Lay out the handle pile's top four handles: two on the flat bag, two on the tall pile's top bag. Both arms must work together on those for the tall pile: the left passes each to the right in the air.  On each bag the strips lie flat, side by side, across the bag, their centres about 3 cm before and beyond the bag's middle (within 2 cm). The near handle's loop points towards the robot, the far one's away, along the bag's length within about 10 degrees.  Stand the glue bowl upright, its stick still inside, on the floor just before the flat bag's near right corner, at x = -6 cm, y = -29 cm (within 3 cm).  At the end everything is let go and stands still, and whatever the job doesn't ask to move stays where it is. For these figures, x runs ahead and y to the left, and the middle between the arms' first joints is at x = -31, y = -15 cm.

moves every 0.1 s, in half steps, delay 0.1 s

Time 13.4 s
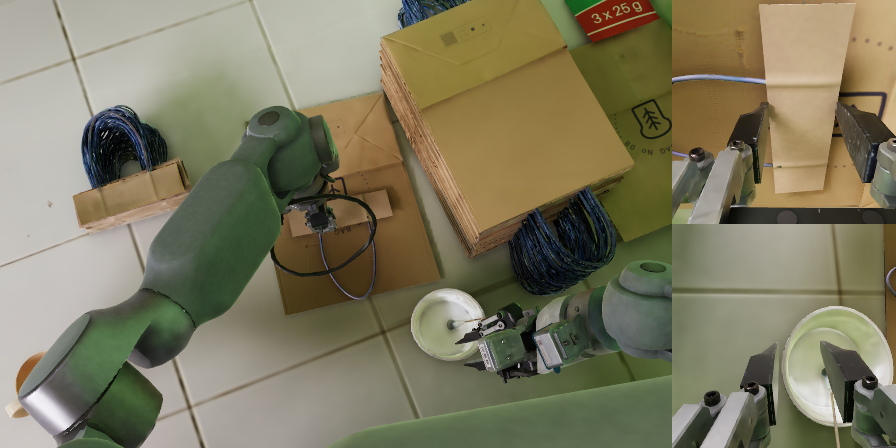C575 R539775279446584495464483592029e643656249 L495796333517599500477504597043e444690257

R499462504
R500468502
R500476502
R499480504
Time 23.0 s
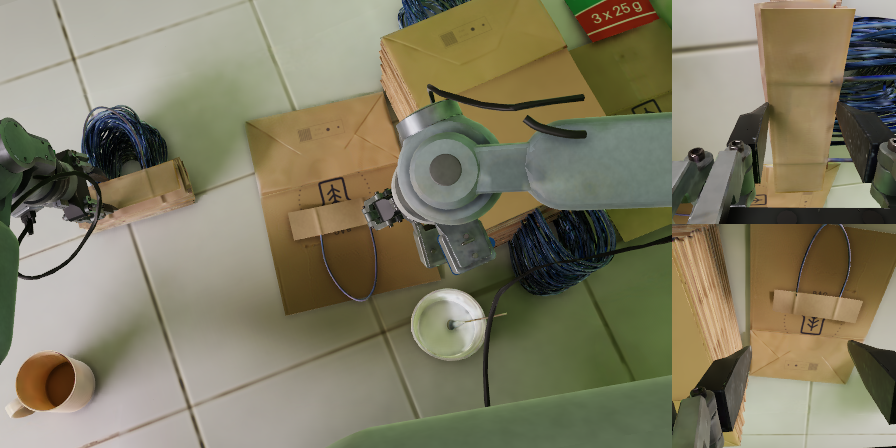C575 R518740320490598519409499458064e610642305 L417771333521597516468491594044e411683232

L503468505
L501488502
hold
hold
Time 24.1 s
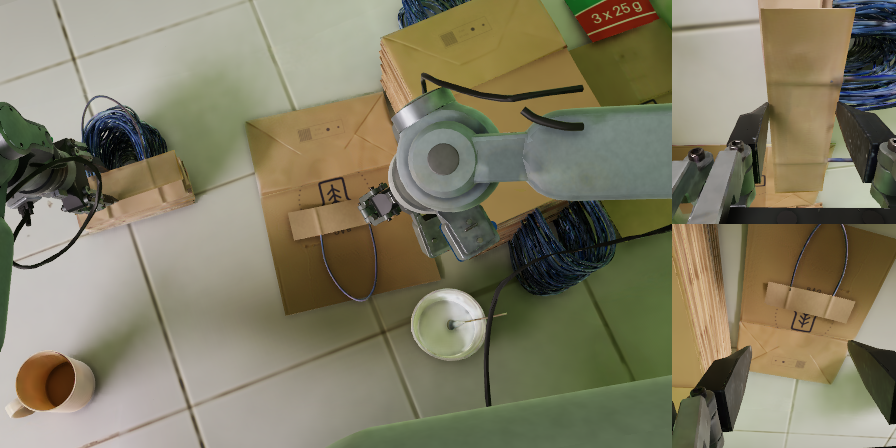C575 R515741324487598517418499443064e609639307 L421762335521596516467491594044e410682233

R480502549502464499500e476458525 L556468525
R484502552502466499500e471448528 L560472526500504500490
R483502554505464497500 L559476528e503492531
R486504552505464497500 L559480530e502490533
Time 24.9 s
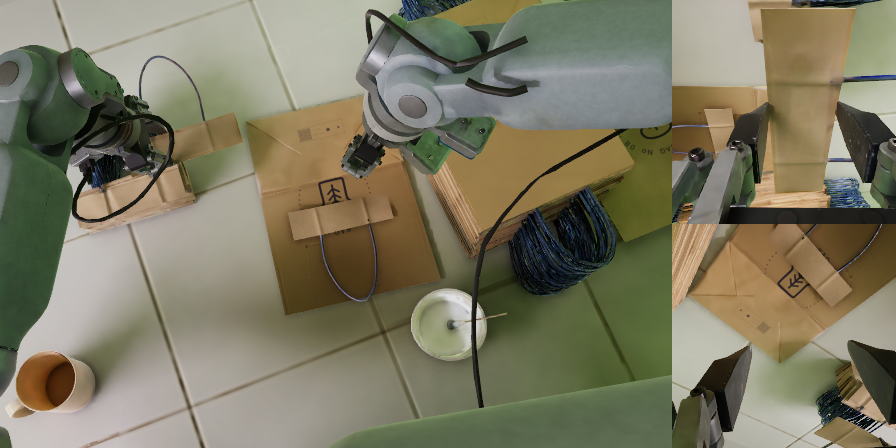C575 R505741342480597510460502408064e593620317 L444753346521596517469491595044e414682244

R486504550503466497500e441450517 L555490529e513490542
R485502554505466497500e428442516 L554490531498502500490e512486544
R487500556505464497500 L552490531
R489502557505466497500 L556488532500504502490
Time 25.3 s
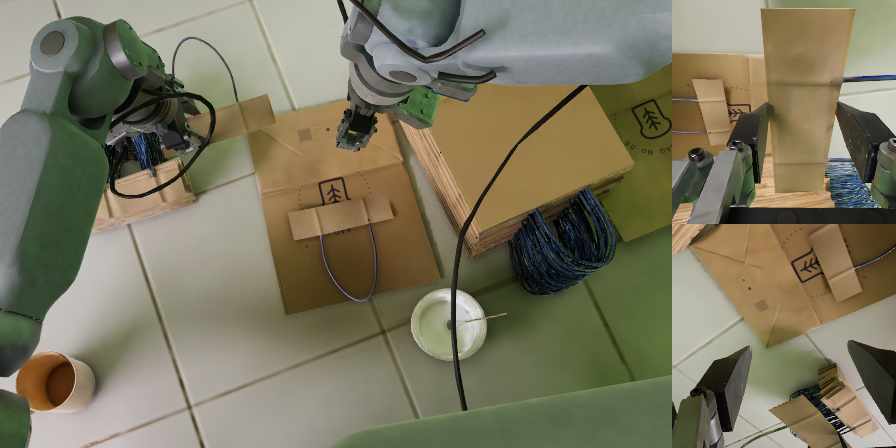C575 R501742351478597505487503401064e582612320 L455751352522596516470491595044e418681251

R485502554505466497500 L553490529
R492500535502480499500e458484503 L533494518
R494500534502484499500e465490502 L525498514
R495502532502478499500 L527498515
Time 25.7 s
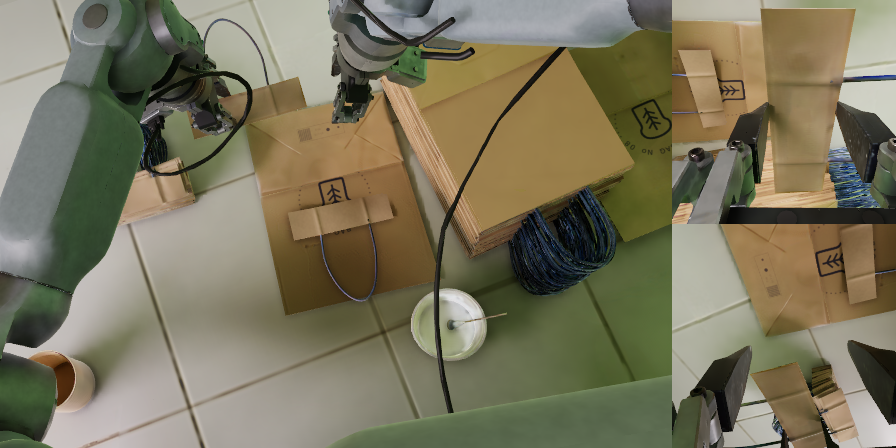C575 R498742358478598502506504400064e573609320 L463749356521596515471491595044e423680258

R490500535502480499500 L537494517e511488525
R496502524502488499500 L520496511e500488518
R496502518502490499500 L512498511
R497504514500490500500e501522502 L514500511
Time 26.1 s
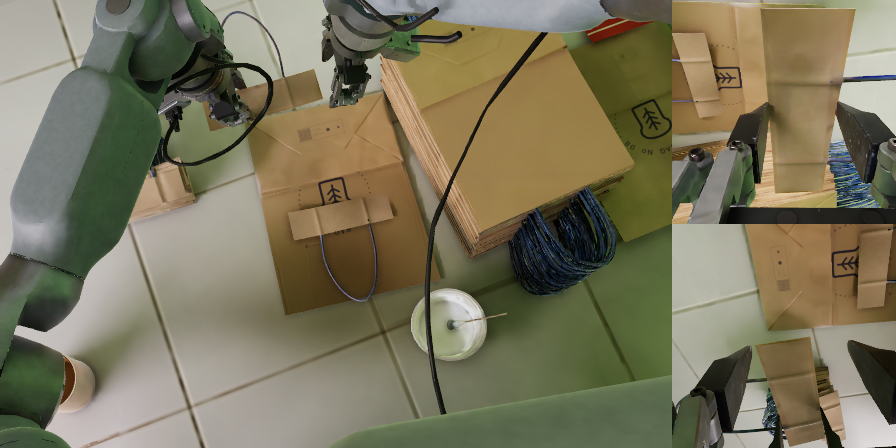C575 R496742363478598501518505402064e568610321 L468748359522596515471492595044e424679261

R494502515500490500500e506526501 L518498510
R493502513500494502500 L512498509
R491500512502494500500 L512500509
R493500511500492500500 L512500509
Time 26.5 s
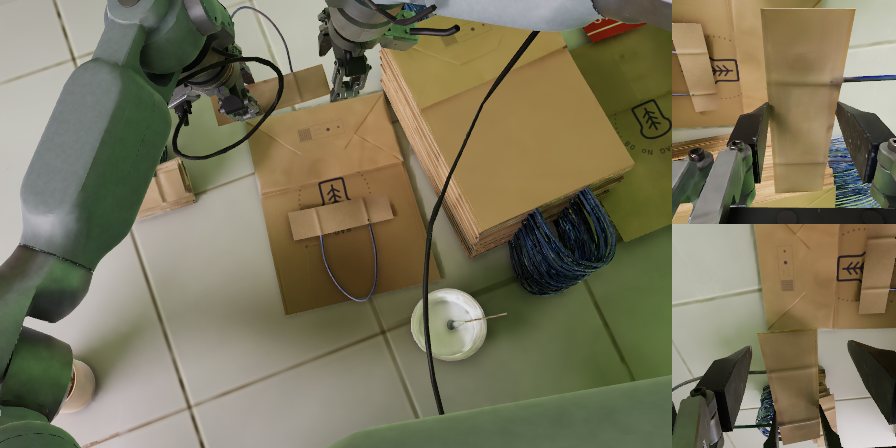C575 R495742366479598500524505403064e568612321 L471747360522596515471492595044e426679263

R493502511500490500500 L512498509500502500490
R502504511e508520500 L507500506
R501502504e512518501
R497500497
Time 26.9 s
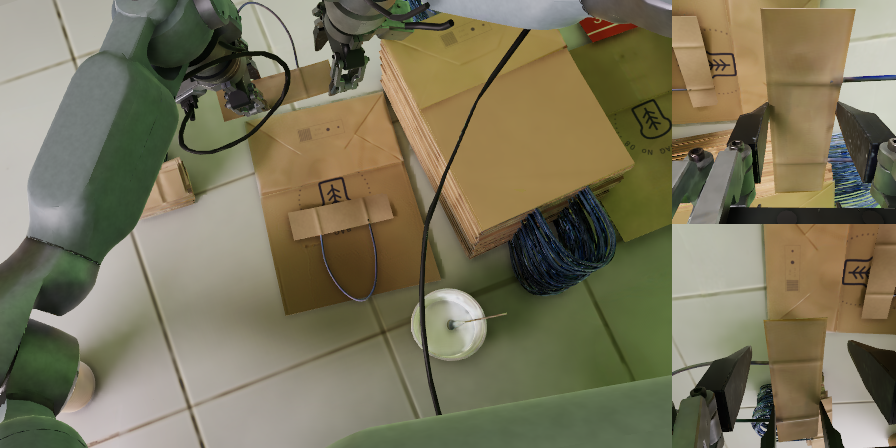C575 R495742367479598499529505404064e567614321 L473747361522596515472492596044e427678264

hold
hold
hold
hold
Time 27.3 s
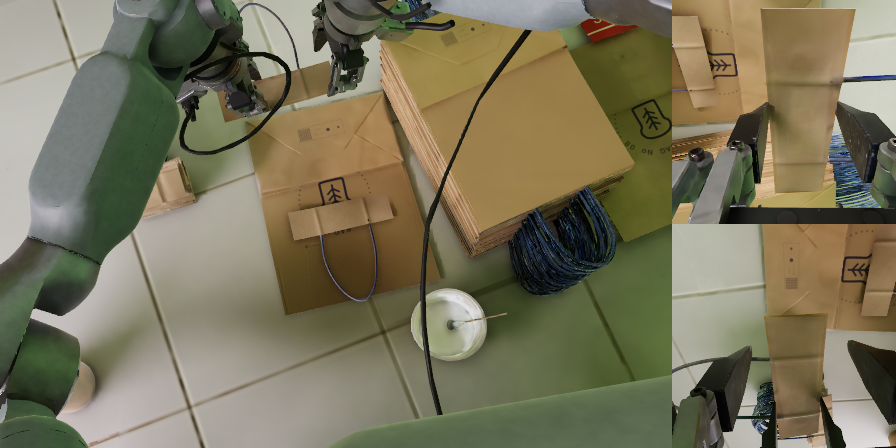C575 R494742367479598499529505404064e567615321 L473747361522596515472492596044e427678264

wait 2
R498510501
R493520503
R494516501
R496512501
R497512503e506526499
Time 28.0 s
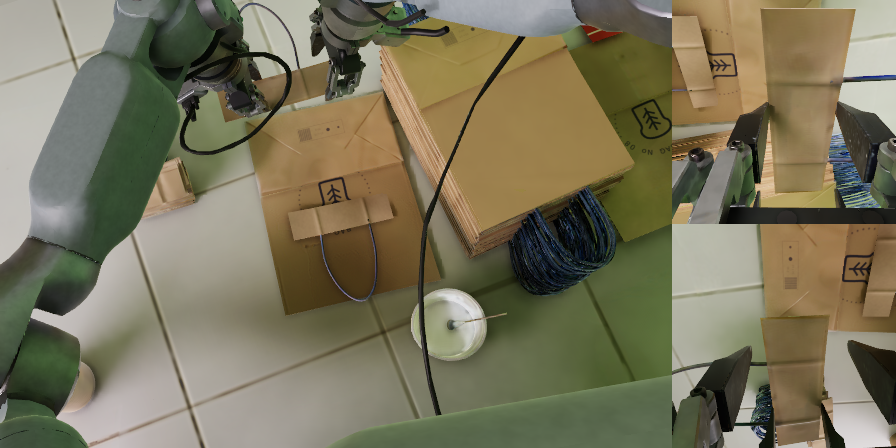C575 R493745367479598499528505404064e566618321 L473747361522596515472492596044e427678264

R495516503e506530499
R494514499
R496510501
R496508501
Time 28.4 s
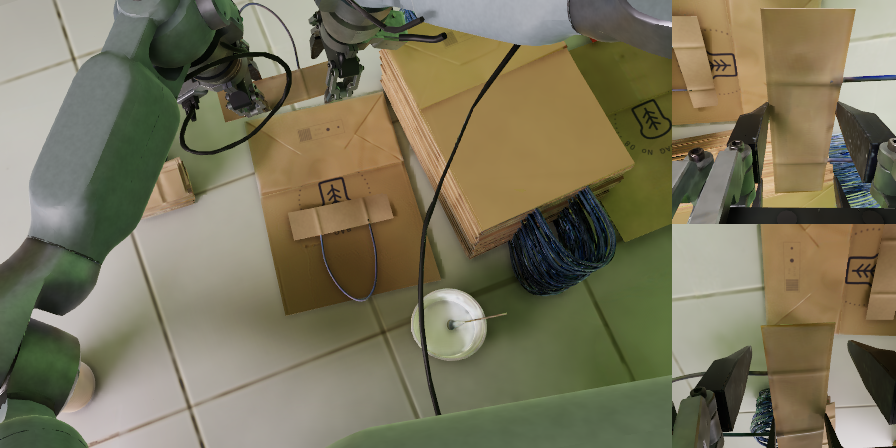C575 R493748367479598499528505404064e567622321 L473747361522596515472492596044e427678264

R493510503
R497506503500500500469e504516499
R498502501500500500469e506512499
R498498500500500502478
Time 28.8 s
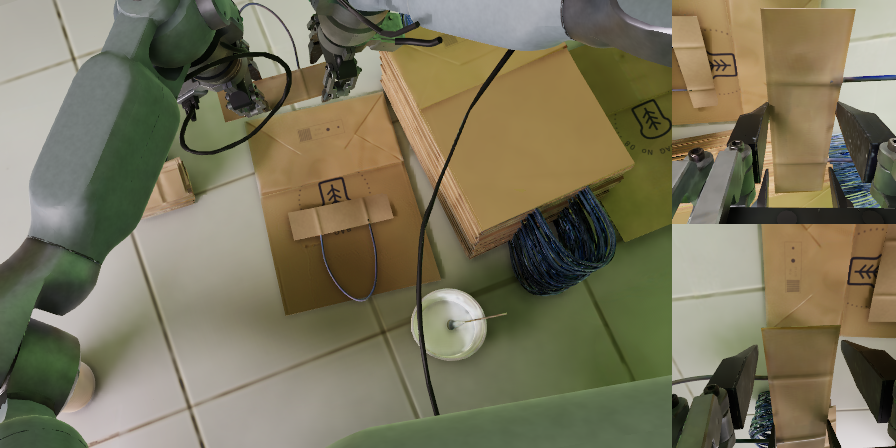C575 R492750367479598499529505404043e566624321 L473747361522596515472492596044e427678264

R500498500500500500491
R500500500500500500491
R498500500500500500491
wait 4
L500500500500500500524
L500500500500500500524
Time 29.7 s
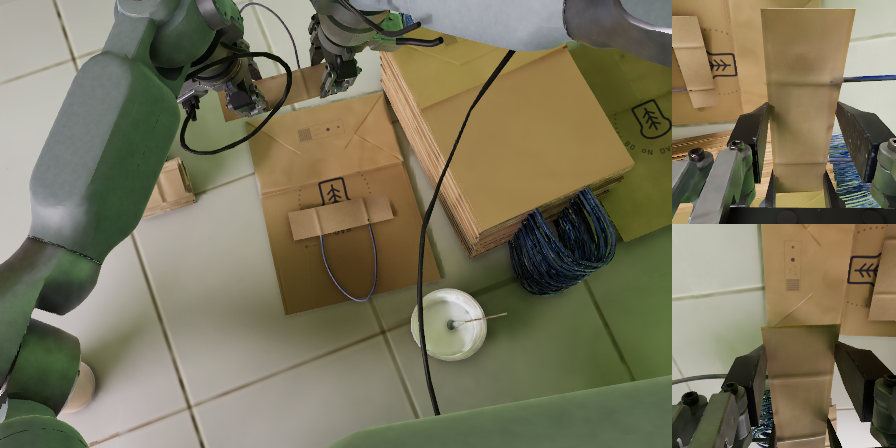C575 R492750367479598499529505404043e567624320 L473747361522596515472492596048e427678264

L500500500500500500518
L500500500500500500505
hold
hold
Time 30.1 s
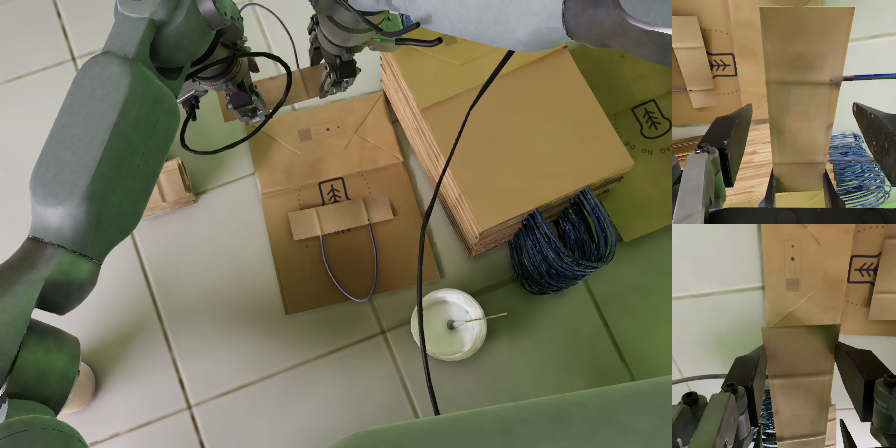C575 R492750367479598499529505404043e567624320 L473747361522596515472492596066e427678264

hold
L498488500
L498478500
L483466492
L471460485
R511498498 L454480479502498500500
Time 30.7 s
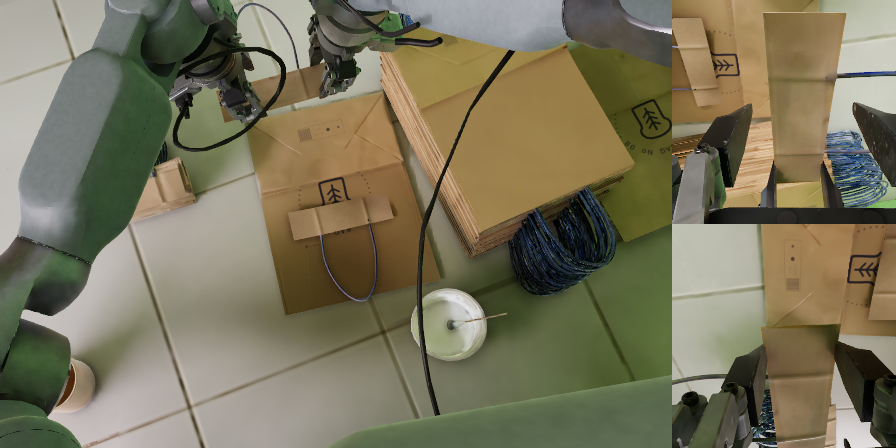C575 R492750367479598499529505404043e568624320 L469742359521597515472492596066e424677262

R521498497e531508499 L448500476
R526498494500516500490e544512498 L445520471504500501500
R521500489498530501490 L445524473
R519500482498534501490 L447524471502498499500
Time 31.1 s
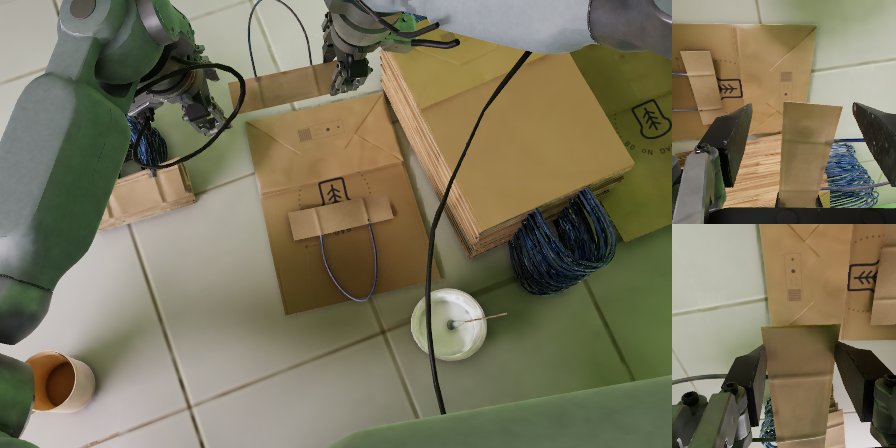C575 R497749367479598502517506402043e574626320 L458745354521596517472489595066e417678255

R520498486500536500490 L447524473504496501500
R522500485498536500490 L447524473
R520500484498536501490 L450526470502500500500
R522500487500536502490e530500495 L445524473504498501500
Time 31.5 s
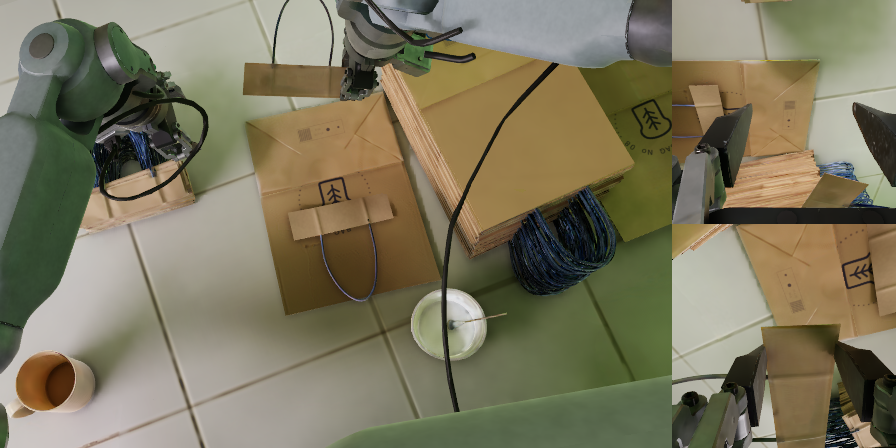C575 R503749366480598508489506401043e582627319 L446750349520596519470487595066e412679246

R520498484500536500490e519486498 L445526473
R527498488500534498490 L447526471504498501500
R529500490499534498490 L445526473e494512455
R531502491499536498490e506476501 L446526469502498500500e498514456
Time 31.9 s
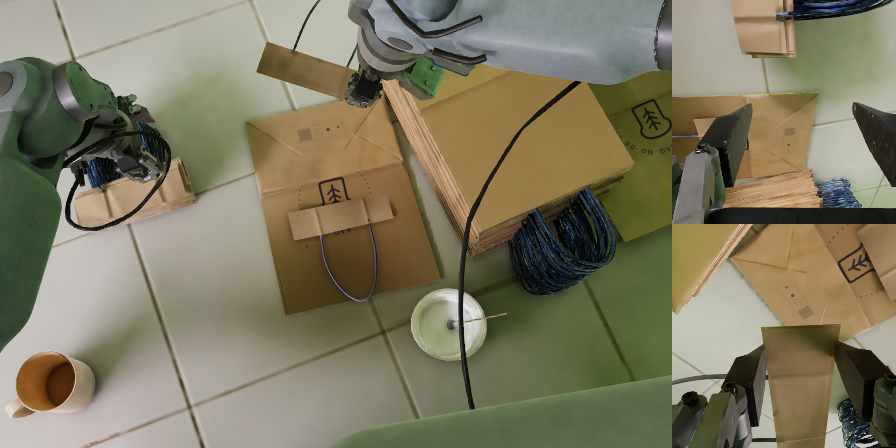C575 R507748363482598512461504408043e587626318 L435755344518596522470484594066e408679237

R529498492500534498490 L445526473
R529500490500534498490 L441528472502496500500
R525500489500536500490 L441528472504496501500
R522500487500536502490e506482501 L447538471e506514464
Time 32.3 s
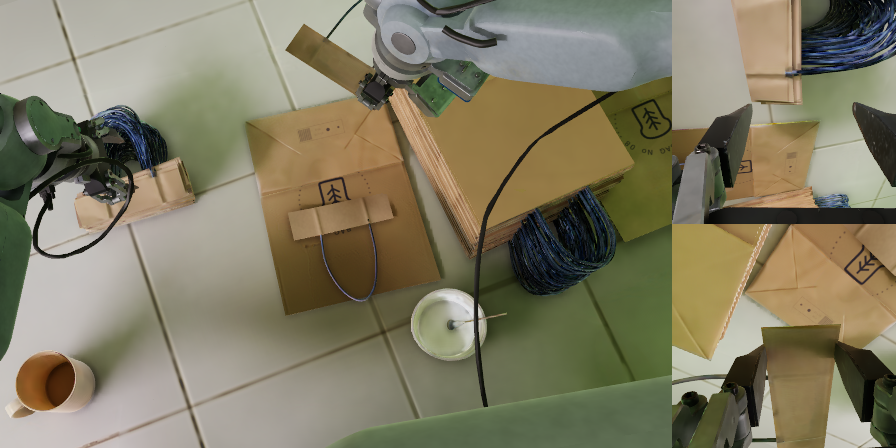C575 R512748362487598517438505422043e590625317 L424761339518595525468481593066e407680230

R521498489500536502490e497470503 L451544472502498500500e515518471
R532496495501534496490 L468552480
R529500490499536498490 L475556486
R525500491500536500490 L490536491
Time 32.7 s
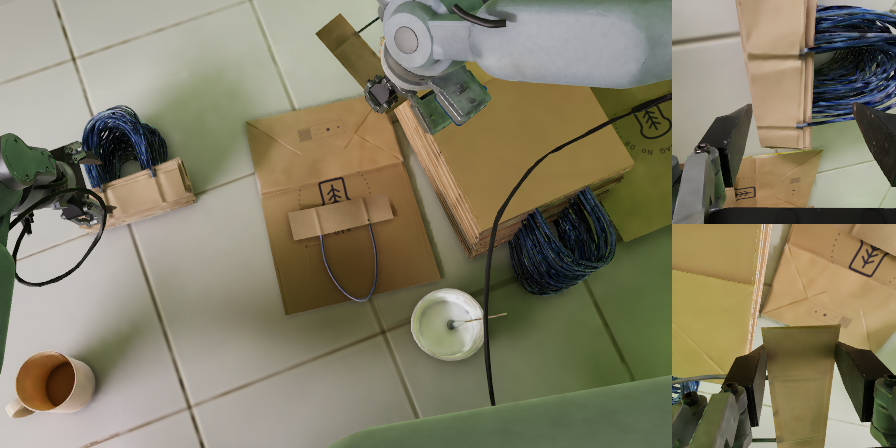C575 R517748360492598519418505443043e591623317 L416770335517595527468480593066e409683226

R523498491500536500490e504490501 L497514493e516514500
R523498489500536500490e502488500 Le516514500
R526498494500534498490
R527500490500536500490
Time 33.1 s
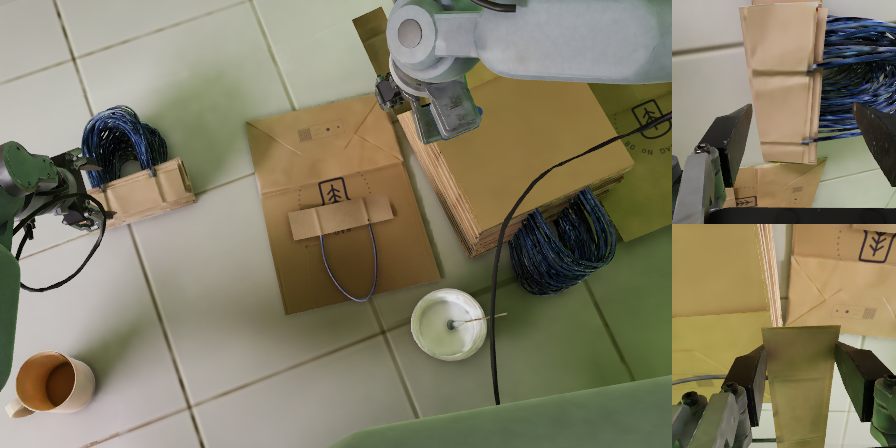C575 R522747359498598521406505467043e593623317 L416772335517595526468480592066e411684226

R525500491500538502490
R524500487498536501490
R525498489500536500490
R525498491500536500490
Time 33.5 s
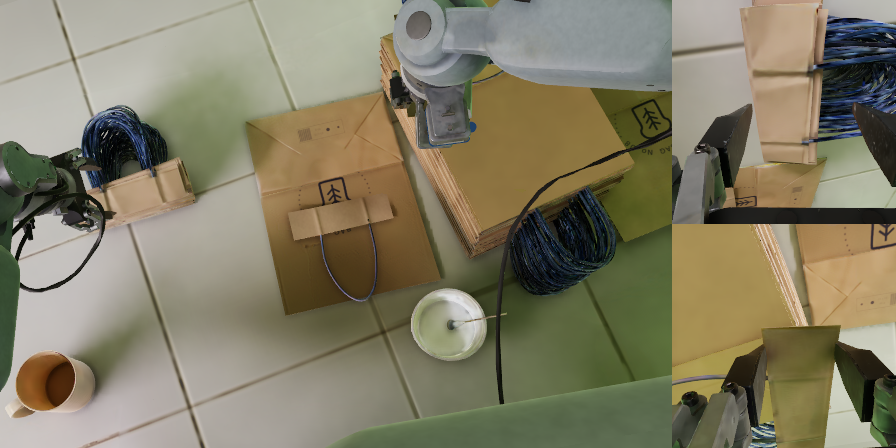C575 R527747358503598521400504496043e596624316 L416772334517595526468480593066e411684226

R523500489500536500490
R523500491500538500490
R523500489500536502490e516522492
R524498493500536502490e519520490
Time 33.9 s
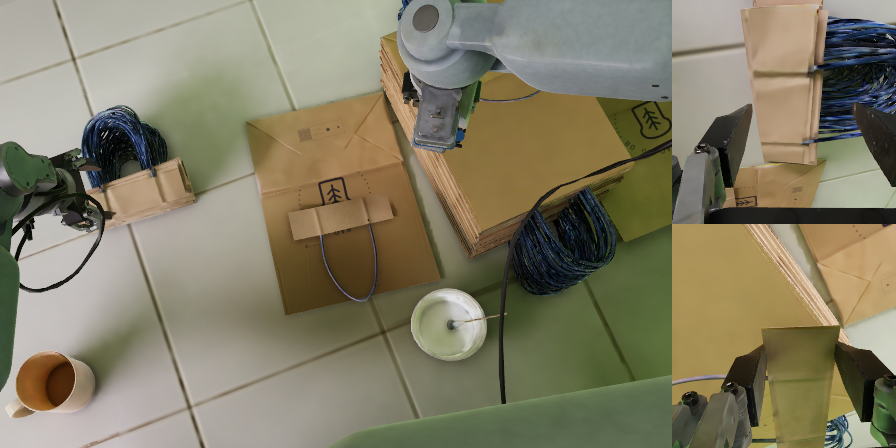C575 R532746356508598520403504523043e598627315 L416772334517595526468480593066e411684226

R525500489498538500490
R523498491500538500490
R524498493500538500490
R527500492500536500490
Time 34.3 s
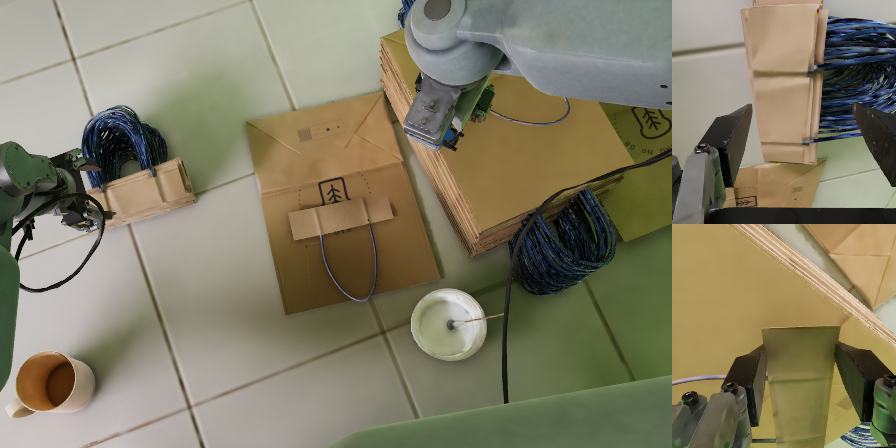C575 R537746354513598516413504550043e601629313 L416772334517595526468480593066e411685226

R524502493500536502490
R525508491500538502490 Le508506500
R524510493500538500490 Le508506500
R522514493500538500490
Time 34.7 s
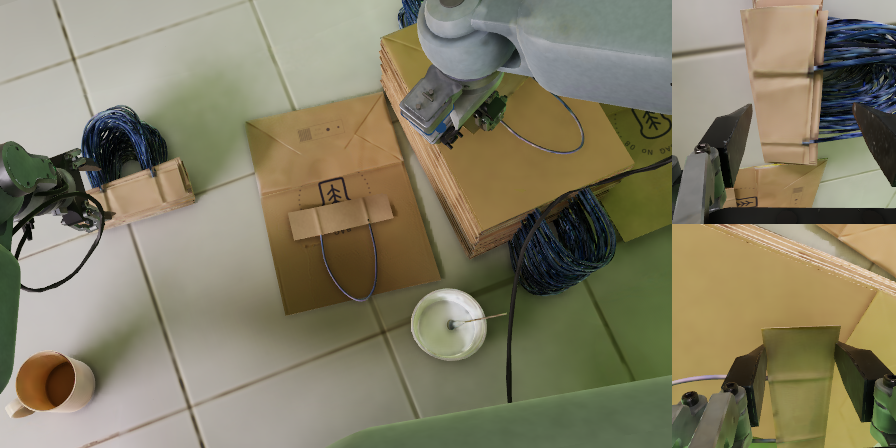C575 R542747353517598512430503572043e603632312 L416772334517595526468480593066e412685226

R519518496500538500490
R515524497500538500490
R511526498500538500490
R502524499500522500490e489512502
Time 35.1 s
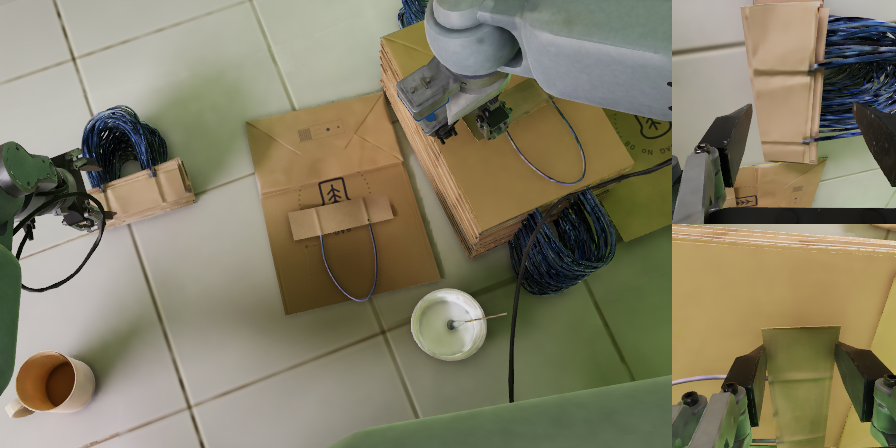C575 R545751353519598507454503589043e603635311 L416772334517595526468480593066e412685226

R500522500500506500490e491504504
R502518500
R504516501
R503518497500502500490
